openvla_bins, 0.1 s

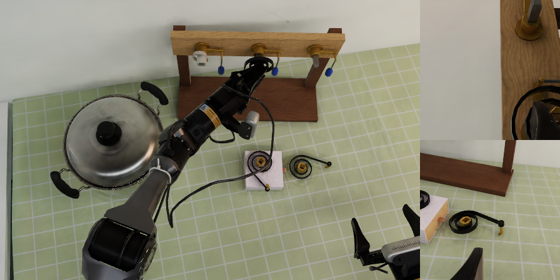R 347 158 829, -20 -75 63, 97 -25 1, 100. L 102 -138 855, 73 -64 22, 0 33 95, 20. Camera 987, 0 -34 -94

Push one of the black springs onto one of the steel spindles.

128 128 128 128 128 128 255 128 125 129 128 128 128 0
